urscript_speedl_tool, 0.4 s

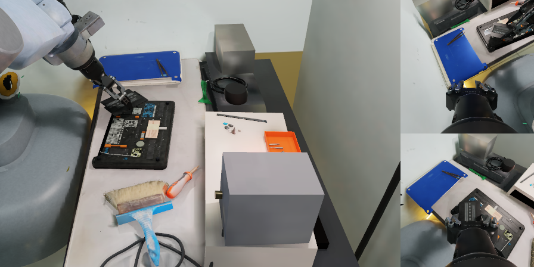R -209 585 840, 34 88 32, 69 0 -72, 80. L -348 574 1064, 36 93 -3, -39 12 -91, 40. Camera 656, 0 64 77, 100 0 0

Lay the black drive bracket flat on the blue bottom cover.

speedl(in_tool([0.084, -0.106, 0.045, 0.08, 0.07, -0.12]), a=5) # right
rq_move(101) # right
speedl(in_tool([0.000, 0.000, 0.000, 0.00, 0.00, 0.00]), a=5) # left
rq_move(156) # left
